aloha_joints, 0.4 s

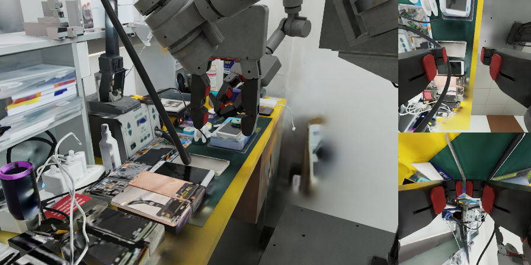R joints 10 80 71 101 100 64 2, 452 -189 22, 30 68 -67, -92 40 0, 11. L joints -152 -97 158 -111 -70 122 -25, 290 155 132, -1 0 -100, -100 -8 1, 106. Camera -9 860 438, 43 -81 -39, -88 -47 0
[-2.652, -1.697, 2.758, -1.944, -1.221, 2.125, -0.432, 1.00, 0.183, 1.404, 1.240, 1.766, 1.737, 1.126, 0.039, 0.10]

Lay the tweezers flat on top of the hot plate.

[-2.652, -1.702, 2.761, -1.949, -1.222, 2.125, -0.441, 1.00, 0.176, 1.405, 1.244, 1.760, 1.746, 1.122, 0.033, 0.00]
